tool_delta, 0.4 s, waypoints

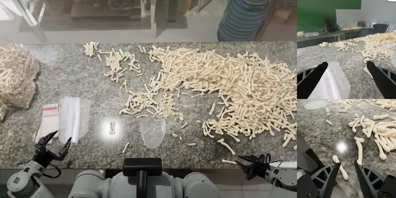R 445 1123 189, -52 70 49, 69 0 72, 34. L -437 969 278, 39 26 88, 91 3 -41, 82. Camera 1195, -2 90 44, 100 2 0

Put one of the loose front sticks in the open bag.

R471498503505499494499
